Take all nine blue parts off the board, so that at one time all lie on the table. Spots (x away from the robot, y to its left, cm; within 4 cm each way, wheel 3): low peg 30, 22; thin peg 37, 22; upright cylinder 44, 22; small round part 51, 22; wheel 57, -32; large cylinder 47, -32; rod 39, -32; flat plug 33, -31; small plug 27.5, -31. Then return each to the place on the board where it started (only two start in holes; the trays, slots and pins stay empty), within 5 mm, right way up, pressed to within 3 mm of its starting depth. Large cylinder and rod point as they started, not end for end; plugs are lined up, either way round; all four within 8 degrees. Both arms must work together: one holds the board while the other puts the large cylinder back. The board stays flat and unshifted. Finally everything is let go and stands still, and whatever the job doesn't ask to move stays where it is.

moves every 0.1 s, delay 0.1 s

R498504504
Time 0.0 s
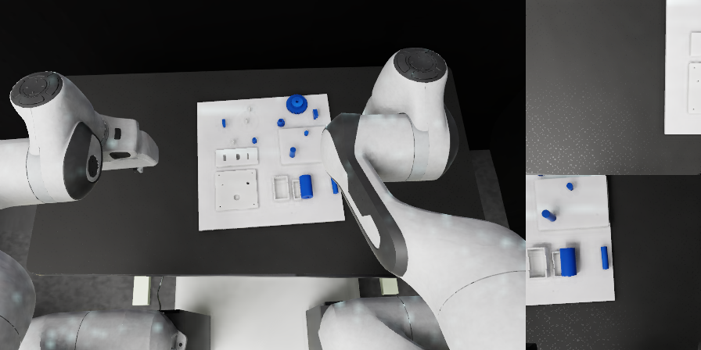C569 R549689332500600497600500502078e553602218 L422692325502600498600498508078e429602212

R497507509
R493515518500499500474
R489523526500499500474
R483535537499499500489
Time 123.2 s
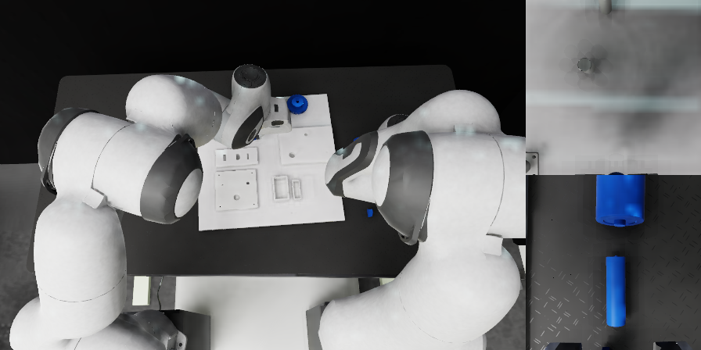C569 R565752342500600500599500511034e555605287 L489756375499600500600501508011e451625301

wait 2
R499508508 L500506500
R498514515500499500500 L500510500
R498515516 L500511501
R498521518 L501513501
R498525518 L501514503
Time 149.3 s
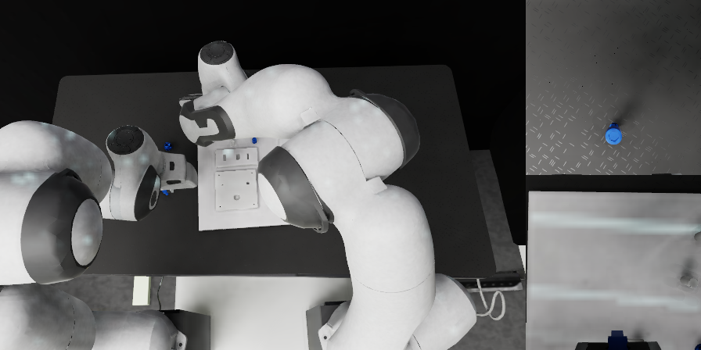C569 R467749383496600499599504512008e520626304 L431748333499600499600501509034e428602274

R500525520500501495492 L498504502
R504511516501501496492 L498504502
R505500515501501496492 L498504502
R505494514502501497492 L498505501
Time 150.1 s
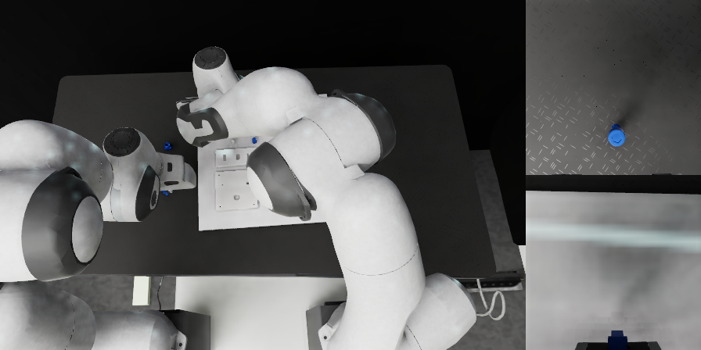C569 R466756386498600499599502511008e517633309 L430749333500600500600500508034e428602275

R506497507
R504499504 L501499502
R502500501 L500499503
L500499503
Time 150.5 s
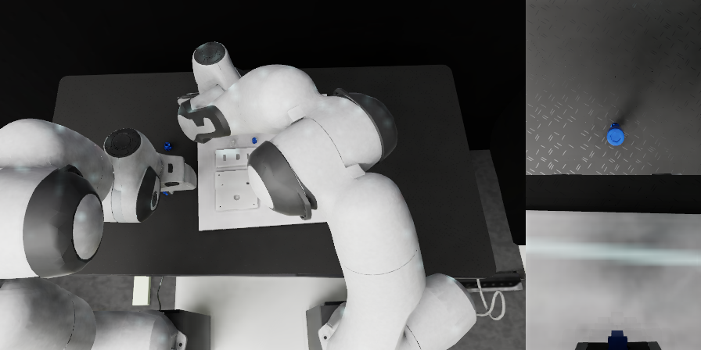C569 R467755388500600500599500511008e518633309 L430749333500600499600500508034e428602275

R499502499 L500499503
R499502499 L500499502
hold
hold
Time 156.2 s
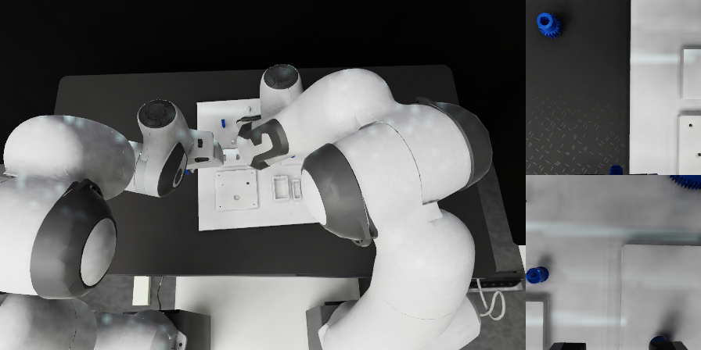C569 R511747365501600500599499511030e537610293 L453739346499600500600501508011e434602274

R568489445 L575501531496501502490
R568489446 L576506533496501502490
R568489446500498502500 L577509534495501502490
R568490447 L578509535496500502490
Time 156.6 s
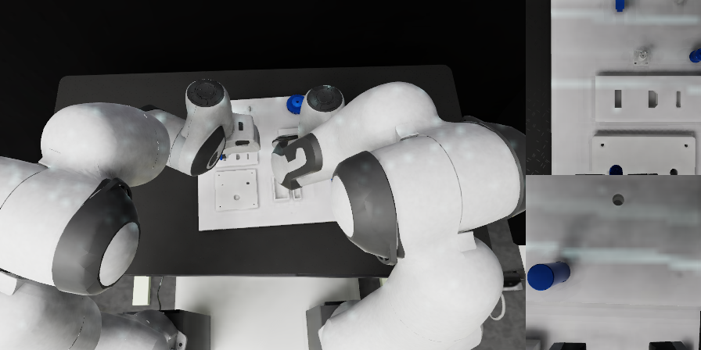C569 R530746353502600499599498512030e544605286 L471737354498600499600502508011e439605278

R567491448 L579509535496500502490
R563495450 L580508534496500502490
R559498452 L580507534496501501490
R548503459 L581510534496501501490
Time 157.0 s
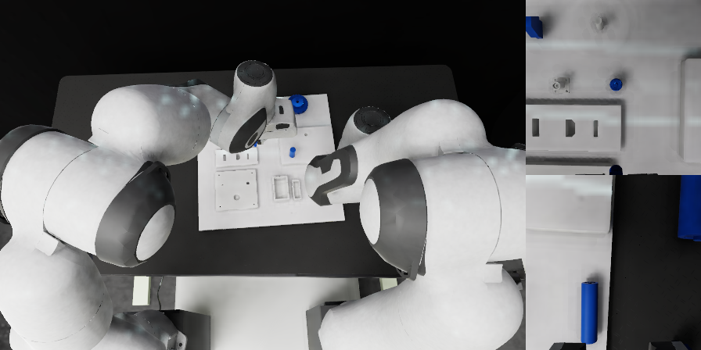C569 R551746341501600499599499514030e551602280 L493738363497600497600503508011e447612287

R539507466501499502500 L581512534496501502490
R525509477 L575521532496501502490
R514511485 L571529530496501502490
R506509491 L551538523497501501490
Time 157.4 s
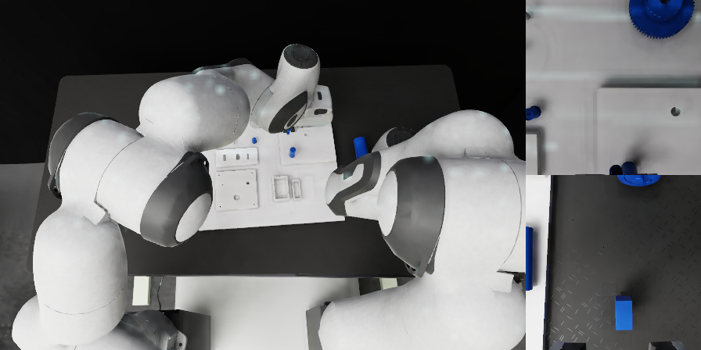C569 R563749333500600500599500514030e554601278 L514740373496600496600504508011e456623296

R501508495 L534544516497500501490
R499506496 L518539510497500501490
R500505497 L509529506
R500504497 L507514505
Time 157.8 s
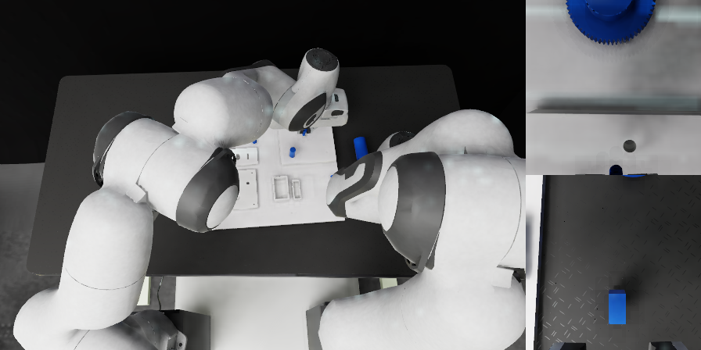C569 R564750332500600500599500515030e555602279 L523754377495600493600506508011e463635303

R501504497 L507503504
R501503497 L508497503
R501503498 L507498501
R501502499 L506499500
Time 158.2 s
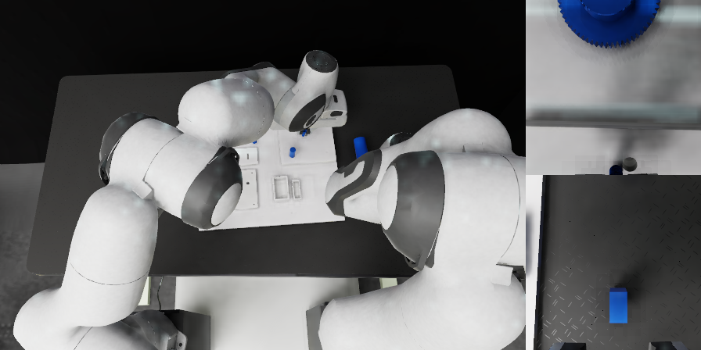C569 R564750331500600500599500515030e555602280 L524754378495600493600505508011e464638304

L506500499
L504501499
L503501499
hold
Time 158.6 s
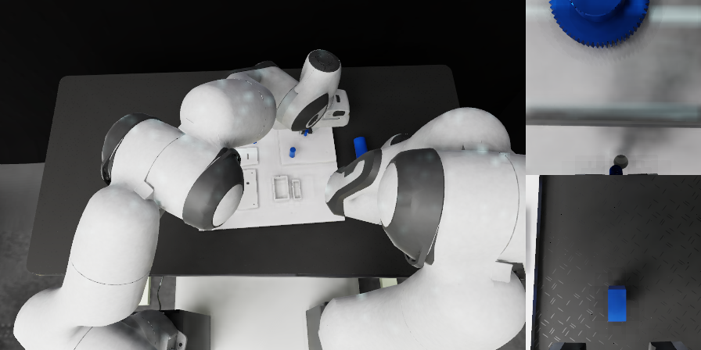C569 R565751331500600500599500514030e555602281 L525754378495600493600506508011e464638304

hold
hold
hold
hold
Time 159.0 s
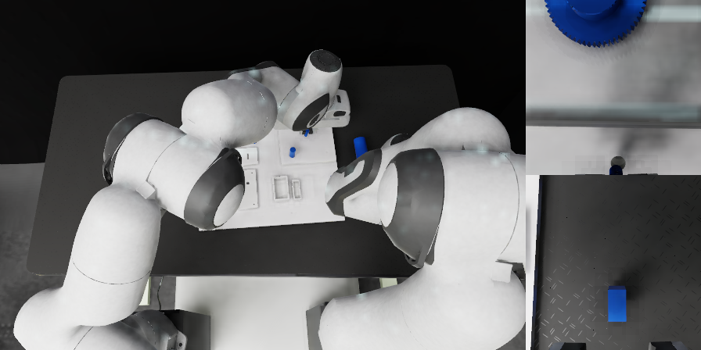C569 R565751331500600500599500514030e555602281 L525755378495600493600506508011e465639305

R499506506 L499501500
R498513511500499500500 L499504500
R498521514 L499506501
R499526515 L500507502
R501525512 L500506502
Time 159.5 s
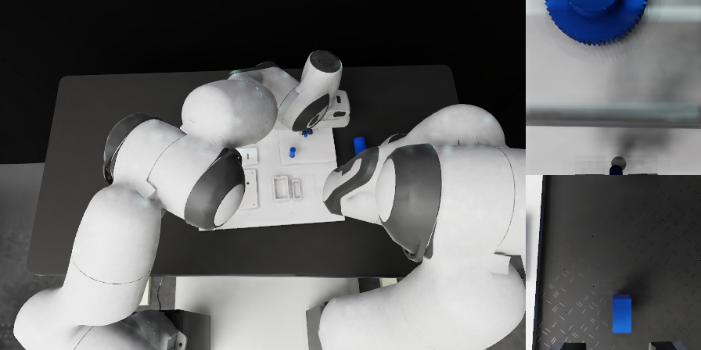C569 R563753332500600501599500515030e555603284 L525755378495600492600506508011e465639305

R502524509 L500506502
R502521507 L500507502
R502518506 L500508502
R501514505 L500508502
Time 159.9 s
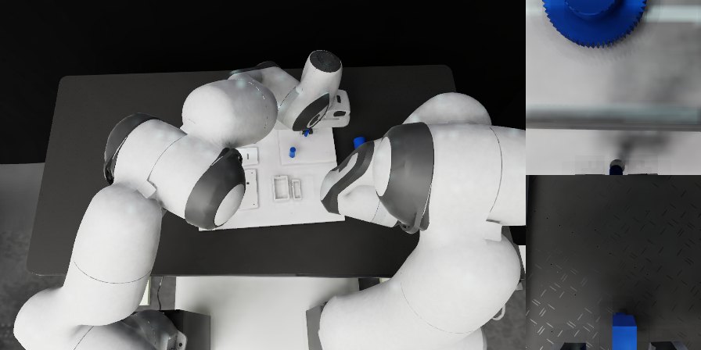C569 R563759334500600500599500515030e556608292 L525755378495600492600506508011e465639305

R501510505 L501509502
R501506505 L501510502
R501503505 L500510501
R501502505 L500509501
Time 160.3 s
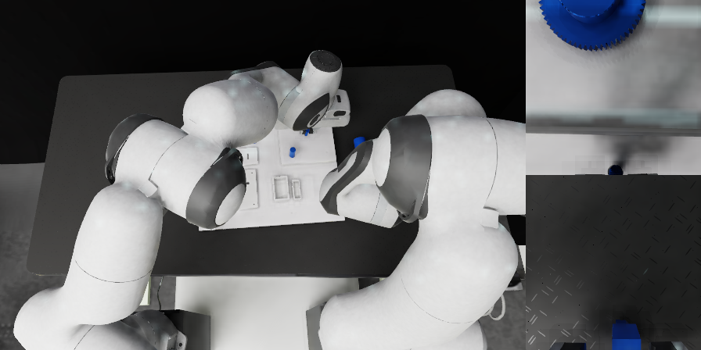C569 R563761334500600500599500515030e557610295 L526756379495600492600506508011e465640305

R501502505 L500506501502501498490
R501502504 L500504500504501497490
R501502502 L499503499506501496490
R501502501 L498504498507501495490
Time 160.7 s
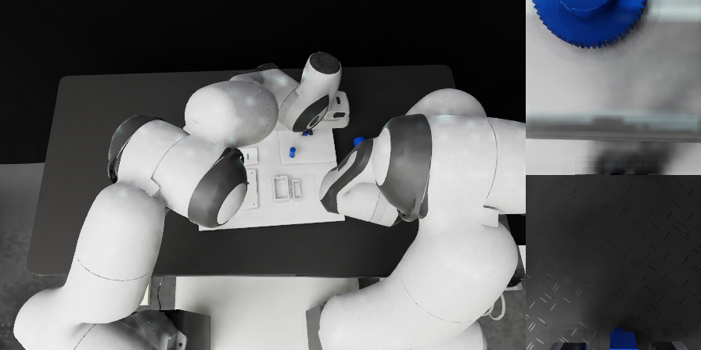C569 R564761335500600500599500515030e557610295 L526758379495600492600506508011e465641306

L498502498507500495490
L497501497507500495490
L497501497505500496490
L497501497504500497490
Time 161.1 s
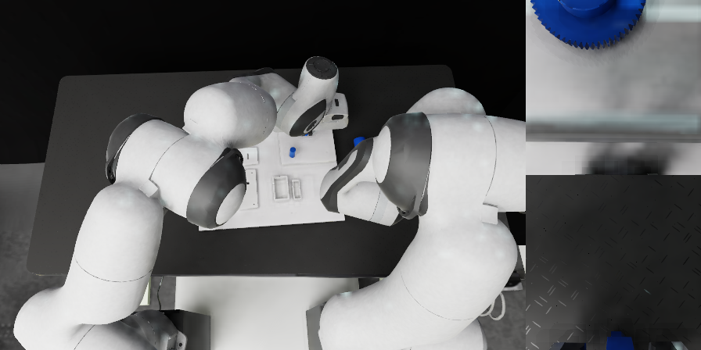C569 R564762335500600500599500515030e557610296 L525759379498600496600502507011e465640305

L497501497503500497490
L497501497503500498490
L497501497503500498490
L497501497503500498490
L497501497503500498490
L497501497503500498490
R500499499500500500469 L497501497503500498518
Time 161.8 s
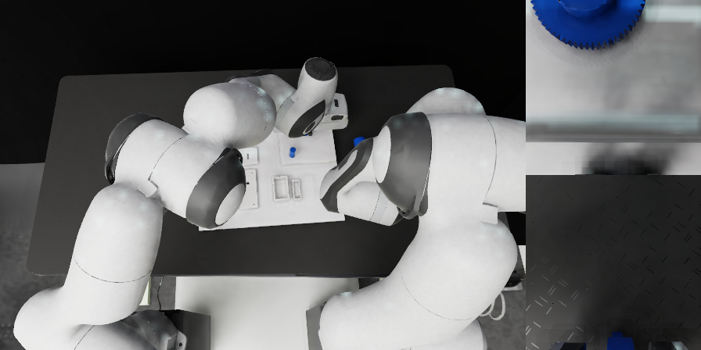C569 R564762335500600500599500515030e557610296 L525759379498600497600502507011e465640305

R500499499500500500469 L497501497503500498518
R500499499500500500485 L497501497503500498517
R500499499500500500489 L496501496503500498500
R500499499500500500489 L496499496
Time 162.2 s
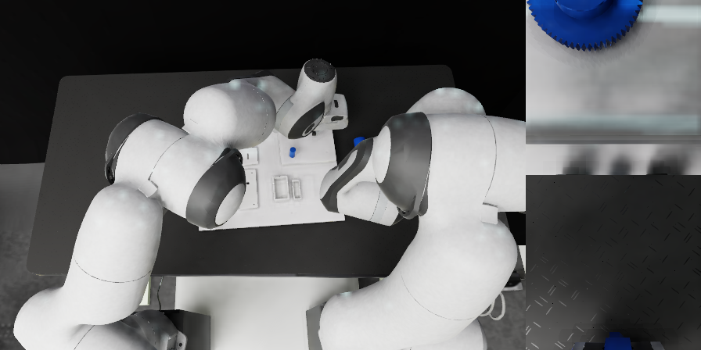C569 R564762335500600500599500515011e557610296 L526760379500600499600500507030e465640305

R500499499500500500489 L496497497
L496497497
R500494499 L496491497
R500490499 L497485498
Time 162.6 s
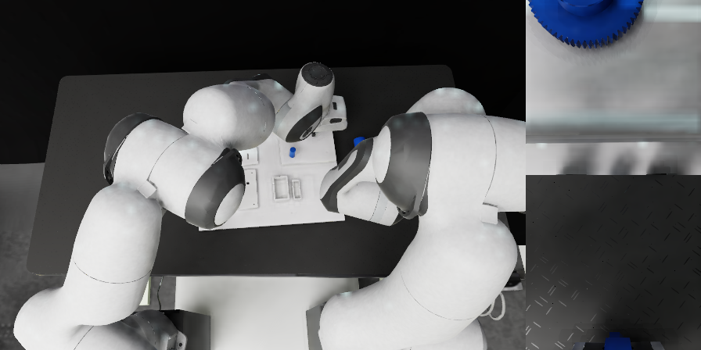C569 R564762335500600500599500515011e557610296 L525760378500600500600500507030e464638305

R499480500 L495472499
R499470501 L492462500
R494461511 L473459498
R488456520 L454460496
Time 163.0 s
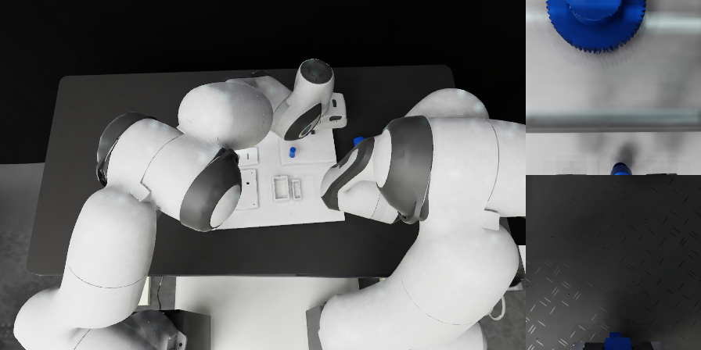C569 R564759336499600499599501515011e556609293 L524754378501600501600499507030e463635303

R480460532 L436469493498500501509
R475468542 L425477491497501501509
R474478548 L421485491498502500508
R476488550 L422490491499502498500
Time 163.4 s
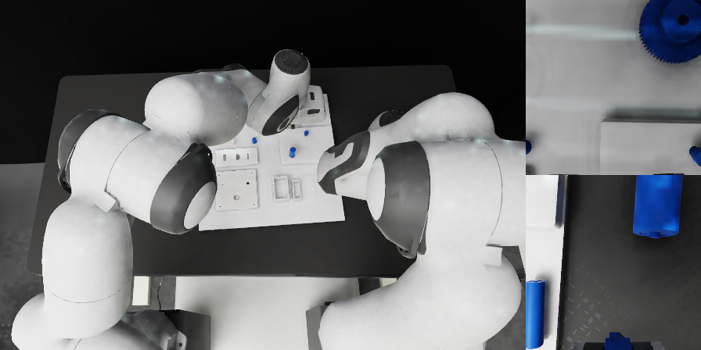C569 R558749345498600501599502516011e552604285 L506746377498600501600502510036e455625299

R478495551 L425493491499502498500
R479501552498501497490 L427494491499502497500
R479506554498501497490 L429493492499502497500
R479510555498500497490 L430493493499502497500
